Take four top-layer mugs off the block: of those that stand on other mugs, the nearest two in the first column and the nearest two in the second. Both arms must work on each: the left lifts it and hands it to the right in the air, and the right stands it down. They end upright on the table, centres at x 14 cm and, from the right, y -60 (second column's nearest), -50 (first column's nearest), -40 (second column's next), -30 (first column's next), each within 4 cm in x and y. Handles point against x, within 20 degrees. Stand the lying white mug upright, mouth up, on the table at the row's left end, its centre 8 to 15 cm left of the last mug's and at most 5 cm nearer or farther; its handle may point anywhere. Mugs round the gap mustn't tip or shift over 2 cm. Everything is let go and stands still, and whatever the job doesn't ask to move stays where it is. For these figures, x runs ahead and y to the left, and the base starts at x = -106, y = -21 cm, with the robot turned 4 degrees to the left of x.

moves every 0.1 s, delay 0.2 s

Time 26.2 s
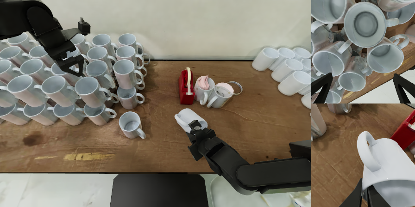C560 R530633297465568564580486559007e614574272 L429588339496600506568507427099e380516280

R510485499490491490494
R510484500491491491494
R510486499490491491494
R511487500490492490494
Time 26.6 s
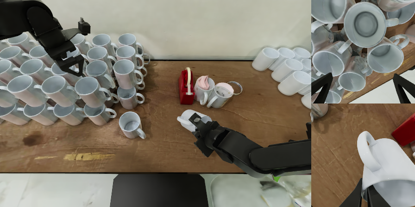C560 R536630296471585544567485573007e617561280 L429588339496600506568507427099e380516280

R510488502491491490494
R508490502490491490494
R510492502490492489494
R510494504491492489494
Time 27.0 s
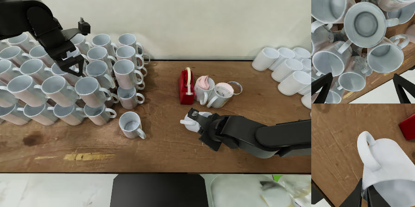C560 R541627295483595524554489583007e618551286 L429588339496600506568507427099e380516280

R509496505491492489494
R505497505491491489494
R500497505495495494494
R501498506495495494494
